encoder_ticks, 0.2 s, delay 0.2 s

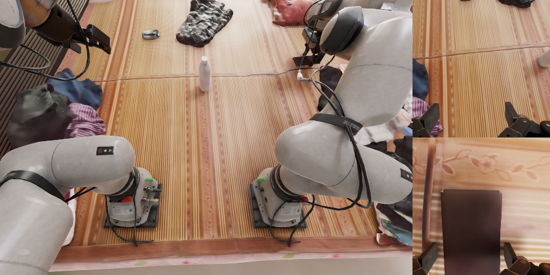R joints -23 60 -1 -62 1 123 -122, 710 -602 43, 2 0 -100, 99 12 2, 89. L joints 7 -64 3 -164 -2 127 12, 345 335 380, 45 -1 -89, -4 -100 0, 89. Camera -96 -6 712, 41 0 -91, 0 -100 0
1787,2730,2035,1339,2063,3451,659,89,2128,1325,2084,178,2020,3495,2183,89

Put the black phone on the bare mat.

1784,2727,2040,1332,2062,3455,658,89,2128,1325,2084,178,2020,3495,2183,89
